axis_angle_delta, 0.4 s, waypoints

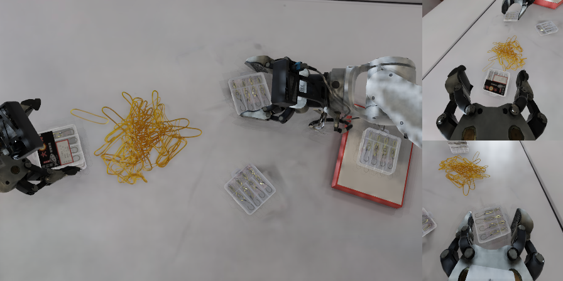R 477 5 40, 17 89 -42, 98 -11 16, 87. L 372 316 106, 54 -73 -42, -83 -53 -16, 101. Camera 152 200 883, 26 -15 -95, -4 -99 14

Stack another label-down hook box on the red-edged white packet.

right position: -6.0 -13.6 4.1; rotation: 0.01 0.00 -1.00 17.8; gripper: 6.0
left position: 0.0 0.0 0.0; gripper: 10.2
